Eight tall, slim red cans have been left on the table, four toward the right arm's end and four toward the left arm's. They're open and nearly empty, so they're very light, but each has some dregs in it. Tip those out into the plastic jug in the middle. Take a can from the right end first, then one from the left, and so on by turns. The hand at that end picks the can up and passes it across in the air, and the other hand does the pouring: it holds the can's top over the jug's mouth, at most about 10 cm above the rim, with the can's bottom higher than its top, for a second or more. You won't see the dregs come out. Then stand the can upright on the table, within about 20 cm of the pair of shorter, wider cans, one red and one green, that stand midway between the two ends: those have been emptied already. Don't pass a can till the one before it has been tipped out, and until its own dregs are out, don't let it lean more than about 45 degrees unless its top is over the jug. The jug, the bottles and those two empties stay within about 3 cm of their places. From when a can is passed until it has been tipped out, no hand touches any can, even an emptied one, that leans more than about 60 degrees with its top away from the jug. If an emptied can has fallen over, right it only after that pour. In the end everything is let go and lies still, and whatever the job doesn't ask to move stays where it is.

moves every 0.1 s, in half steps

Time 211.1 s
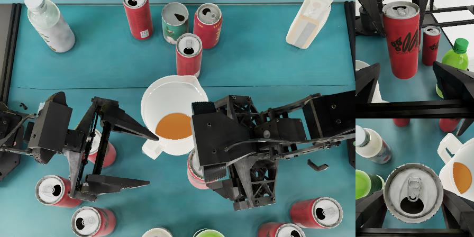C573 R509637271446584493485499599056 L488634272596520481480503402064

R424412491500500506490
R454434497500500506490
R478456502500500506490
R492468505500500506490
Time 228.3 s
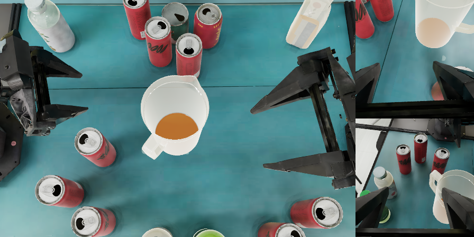C573 R524608275415551488486500599064 L453652306579559516519501402064

L480478450497518514500
L474482442497522516500
L469482432497526518500
L465490429499530518500
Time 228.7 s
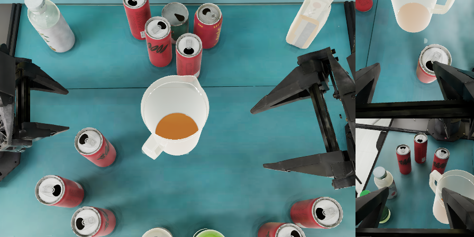C573 R524608275415551488486500599064 L447650296575566505506501400064

L463498429499532518500
L472504442499526516500
R488528497497500508500 L472512440501528514500
R478554496497500518500 L470518438503532516500
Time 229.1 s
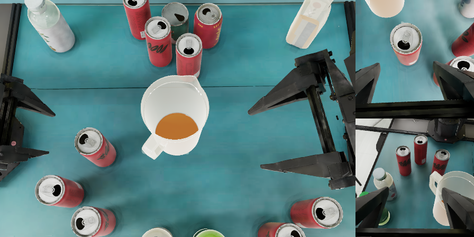C573 R522610274413548487486500599064 L440651286569571492488501401064

R480558497497500518500 L474518448503528514500
R480562495497500518500 L473526454503526516500
R478568496497500520500 L475530456503526514500
R476574494497500520500 L475532454503526516500
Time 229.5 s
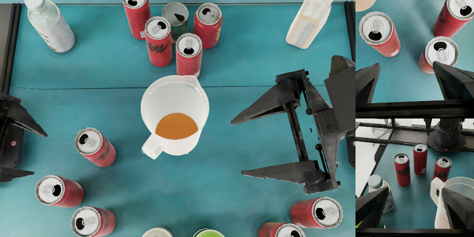C573 R518620274408537487486500599064 L435653277563575482472501404064

R482556495497500514500 L482524467503520512500
R486548493497498512500 L486522473503516512500
R488546493499498510500 L488522477503514510500
R488544493499498508500 L488520477505514510500
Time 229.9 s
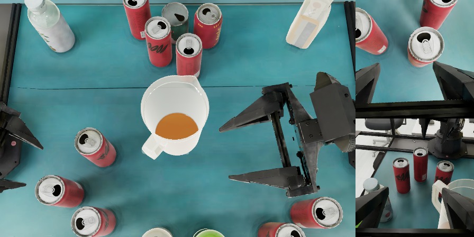C573 R515627273405529486486501599064 L433656273559577476462500407064

R490538495499498508500 L490518477505514510500
R492534495500500506500 L491518481503510510500
R494528498500500504500 L493518485503508510500
R496526498498500504500 L495518488503506510500
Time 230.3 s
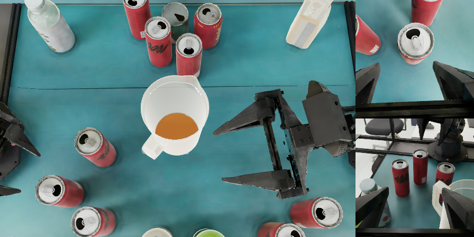C573 R513632273404524486486500599064 L431656270556578473457500410064

R496526496 L495518488503506510500
R496526496500498504500 L495518488505508510500
R498522496 L495518490505506510500
R500518498 L497516492503504508500
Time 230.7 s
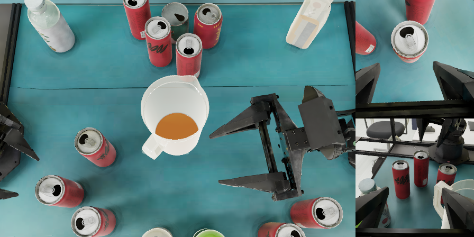C573 R512634273403521485485500599064 L430657269554579472454500411064

R502512498 L498512496503502508500
R502512500 L500512498503500508500
R502510500 L502510498504500506500
R504512500 L502510496504502506500
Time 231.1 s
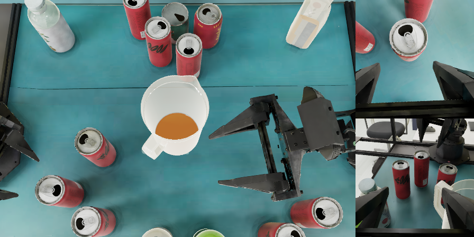C573 R512634273403521485485500599064 L430658269553580472453500412064

R504510500 L502506498
R502506500
hold
hold
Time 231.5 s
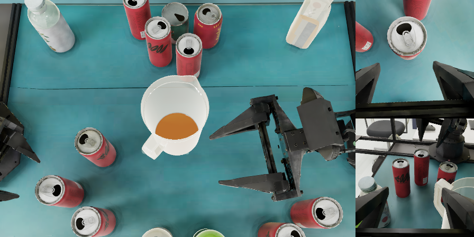C573 R512635273404522485485500599064 L430660268551582472452500412064

hold
L502496500
L502496500
L502496500
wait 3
L506516496
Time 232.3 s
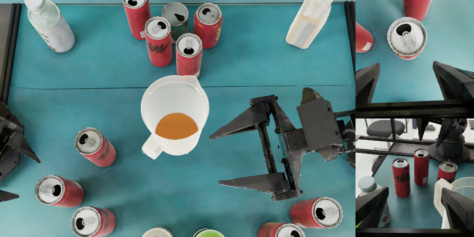C573 R512635273404522485485500599064 L430659268551581472452500412064

L515534493
L519552489
L519562489
L517560491
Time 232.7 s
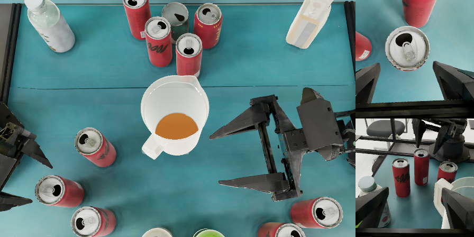C573 R512635273404522485485500599064 L434665266552581472452500412064

L515554491
L513546491
L511544493
L506536494
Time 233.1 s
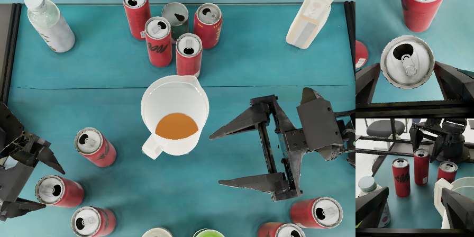C573 R512635273404522485485500599064 L438672264552581472453501412064

L504532496
L500526498
L498522500
L494516502500500502479
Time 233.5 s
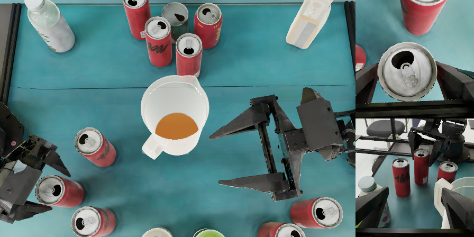C573 R512635273404522485485500599064 L440674263552581472453500412060

L492512503500500502479
L492510503500500502487
L490510503500498502489
L490510505500498502489
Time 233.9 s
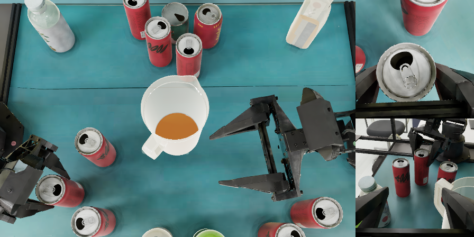C573 R512635273404522485485500599064 L440674263552581472453500412055

L490510503502500502489
L492498501
L492488503
L494466502
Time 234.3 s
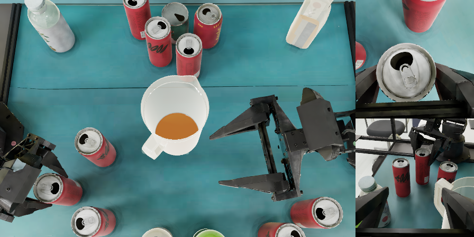C573 R512635273404522485485500599064 L438674264551582473453500412055

L498446498
L504418494
L506402494
L506384494
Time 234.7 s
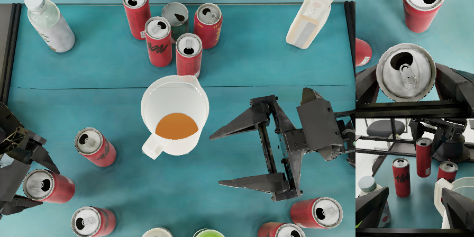C573 R512635273404522485485500599064 L438665265550583474453500412055

L507372492
L517364493
L527360492496498496490
L559380490496492496490
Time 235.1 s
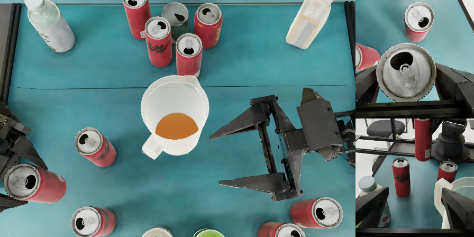C573 R512635273404522485485500599064 L441642264550582473453500412055

L587402492498488498490
L599436493498486498490
L595456493498488496490
L591466493498490496490
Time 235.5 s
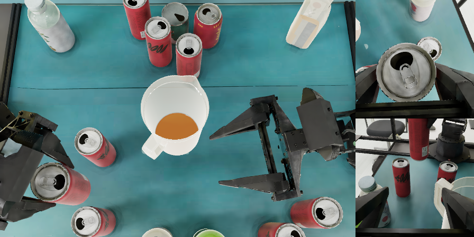C573 R512635273404522485485500599064 L456634262551583477460500409055

L563470495498494494490
L562472497498494494490
L571468495498494494490
L585466496498492494490
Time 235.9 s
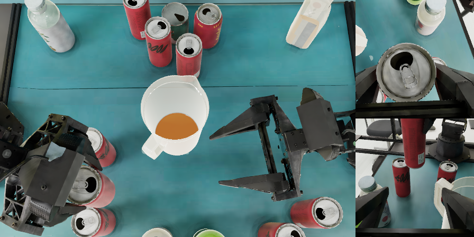C573 R512635273404522485485500599064 L468633261551584479463500407055

L560468498497494492490
L562468502497494492490
L572466505499492492490
L586464506498490494490
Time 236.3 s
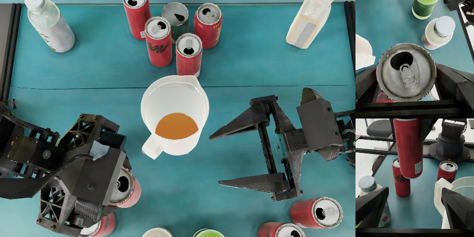C573 R512636273404522485485500599064 L477632262552583481466500406055

L560466504498494494490
L557466514499492492490
L557464518497490492490
L561464522497490492490
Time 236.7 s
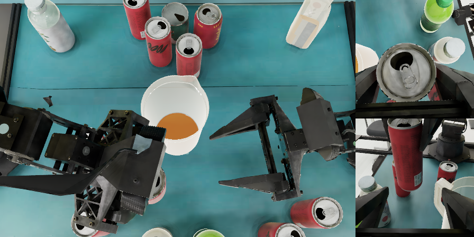C573 R512636273404522485485500599064 L489631264553583484471500404055

L551464520499492492490
L539464517498494494490
L531464514499494492490
L525464514499494492490
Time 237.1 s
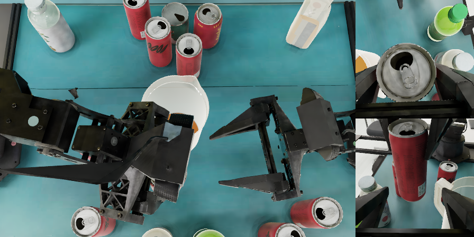C573 R512636273404522485485500599064 L496630266553584486474500403055

L521464512499496492490
L519464511499496492490
L517466511497496492490
L517464511497496492490
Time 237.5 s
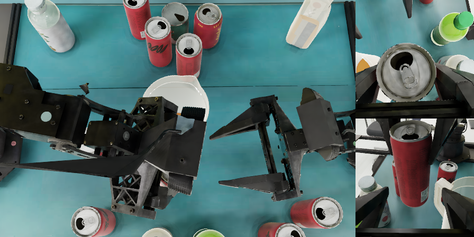C573 R512636273404522485485500599064 L499630268553584487476500403055

L515464511499496492490
L512464507499498492490
L506464504499498492490
L502464502499498492490
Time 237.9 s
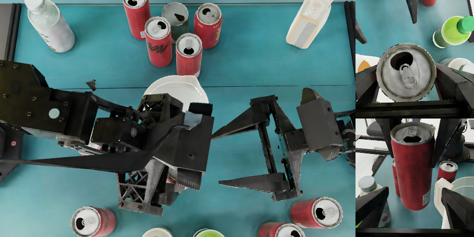C573 R512636273404522485485500599064 L501630269553584487477500403055

L502466502499498492490
L502466502499500492490
L502466502499500492490
L500472502498498494490
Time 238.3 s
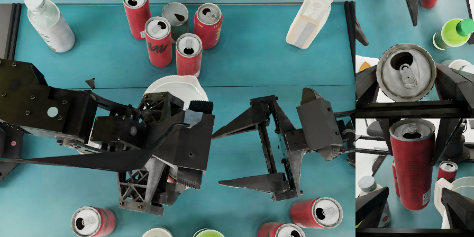C573 R512636273404522485485500599064 L501628269554583487477500403055

L498478502
L498482502
L498488500
L498494500
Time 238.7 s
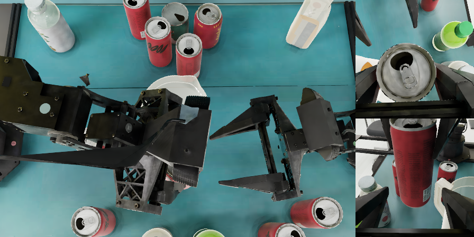C573 R512636273404522485485500599064 L501626269556582487478500403055

hold
hold
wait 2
R480498497
R463500491
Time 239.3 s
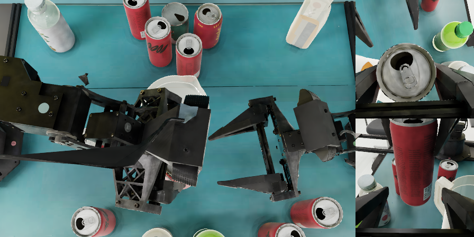C573 R512636272404523485485500599064 L501625269556582487478500402055

R443496488
R437494487
R441494488
R449492490
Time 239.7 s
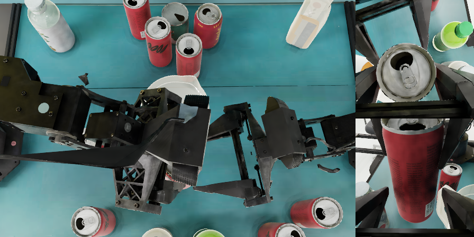C573 R502639271404524485485501599064 L501625269556582487478500402055

R460490493
R468486494
R480486497498500506479
R488482497500500506479
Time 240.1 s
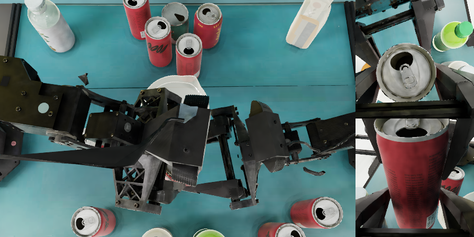C573 R498640270404524485485501599056 L501625269556582487478500402055

R492482499500500504487
R494482500500500504489
R494482498500500504489
R494482500500500506489
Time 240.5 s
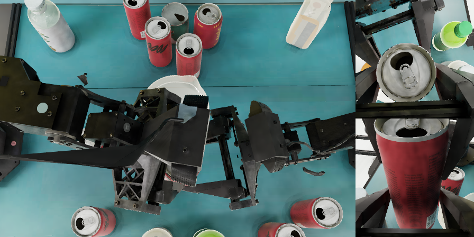C573 R498640270404524485485501599055 L501625269556582487478500403055

R494482500 L502500500500500498514
R494484500 L502502500500500500511
R496490500 L502506502500500500508
L502506502
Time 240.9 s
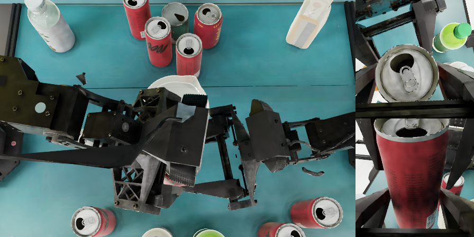C573 R497637269403521485485501599055 L501624269557581487478500403064

L500508502
R502504502 L500506502
R502504502 L500506502
R502504502 L478486504500500500500
L455466511500500496500
L449456510
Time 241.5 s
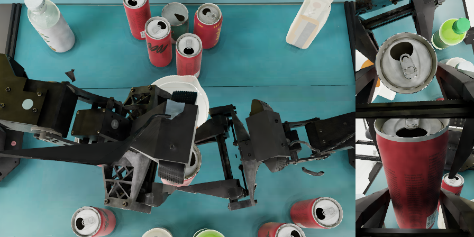C573 R497637269403521485485501599055 L497622270557581487478500403064

R500504504492502497490 L443448512499500488500
R500506504484504495490 L439450512497500482500
R500506506484506495490 L445452510497500482500
R497508512476508494490 L449454508496500474500
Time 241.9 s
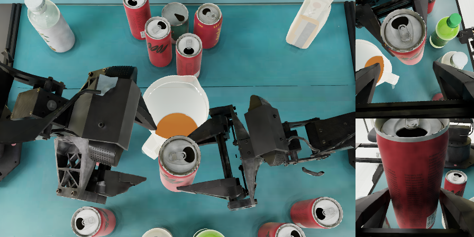C573 R497637269404522485487509599055 L487614272565574486478501403064

R495510516466510494490 L453462509494500468500
R493512520460512493490 L457462507493500461500
R492514522460514493490 L462466505493500461500
R495514520460514493490 L470476504494500468500
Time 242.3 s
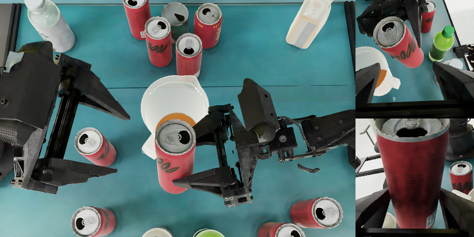C573 R496638271403521486494533594055 L479607273580557483478502402064

R495514520461514491490 L476482502496500474500
R495512520461514491490 L488494501497500486500
R492510522460514493490
R492508522460514493490 L502508496
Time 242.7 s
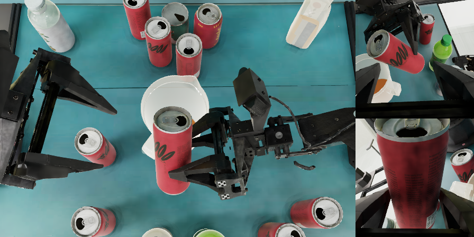C573 R495639272403522488503557582055 L476604274585549482479502402064

R490504521460514495490 L504508496
R490500521460512495490 L504508496
R489494519460512495490 L504508496
R486488521462514495490 L504506498
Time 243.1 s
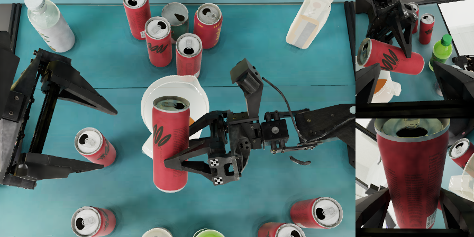C573 R494639274403523489511576564055 L477605274585549482479502402064

R487488519462514497490 L502504498
R487486519464512497490
R487486517468510498490
R487486517476508498490
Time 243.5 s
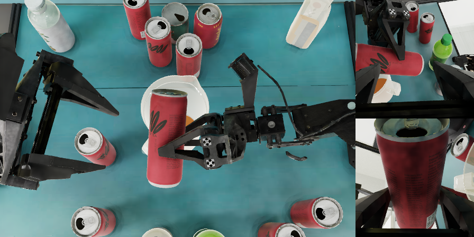C573 R492637276403523491517589543055 L477605274585549482479502402064

R489486515478508498490
R489486515476510498490
R489486515476510498490
R491490511442514496490
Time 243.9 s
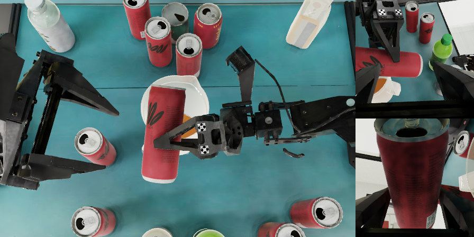C573 R491635278403523492520595524055 L477605274585550482479502402064

R495492510408520493490
R495496508394524492490
R496496506394524492490
R496496504434516495490
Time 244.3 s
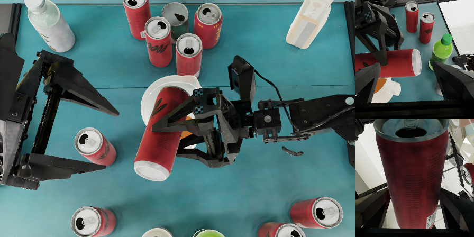C573 R490633278403522491524590465055 L477605274585550482479502402064

R498496504476506498490
R498496502
R498496502
R498496502
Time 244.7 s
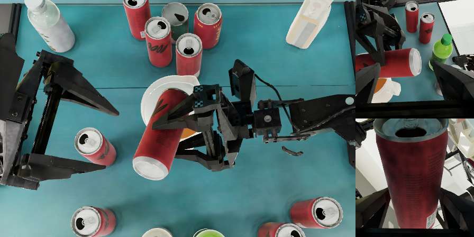C573 R490633278403522491524586454055 L477605274585550482479502402064

R498496504
R498496504
R498496502
hold
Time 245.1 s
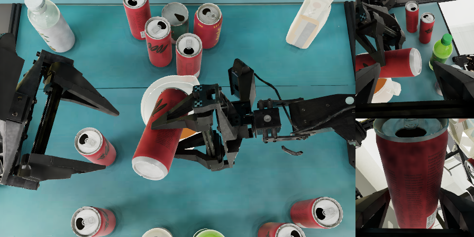C573 R490632278403522491523586455055 L477605274585550482479502402064

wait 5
R500500500538492503490
R500500500578484506490
R500500500606478508490
R500500498616474508490
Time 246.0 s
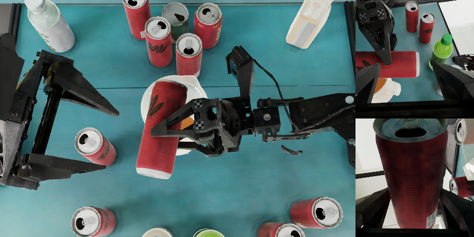C573 R490634279403523492523597495055 L477605274585550482479502402064

R500498498620474511490
R500498498622474511490
R513486521586486506490
R525474544548500501490
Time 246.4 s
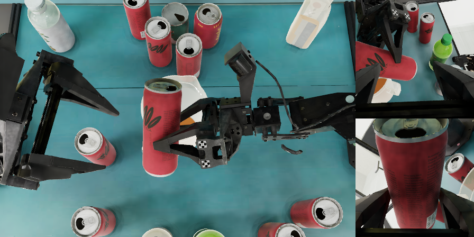C573 R491635281403523495514574566055 L477605274585550482479502402064

R534464561526508502490
R541468569524510502490
R545482571526512500490
R545488571526512498490
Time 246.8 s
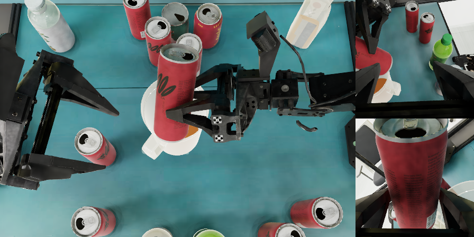C573 R495630292403522504517563576055 L477605274585550482479502402064

R547496572524512498490
R547500574524514498490
R545506569524512496490
R543514569525514494490
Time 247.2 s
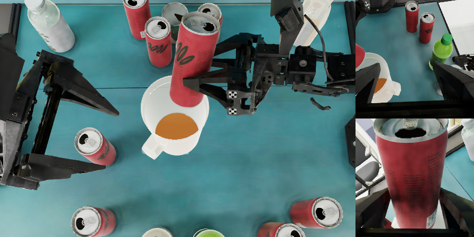C573 R503629307404522516525547584055 L477605274585550482479502402064

R545522567527514494490
R543526565523514494490
R541530565521514493490
R541538565521514491490
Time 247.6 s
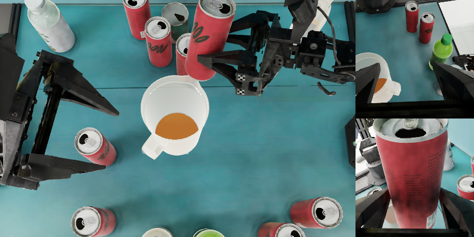C573 R509633320407522528534532588055 L477605274585550482479502402064

R543544567521514491490
R531532542512510495490
R527540538513508493490
R529552542515508489490
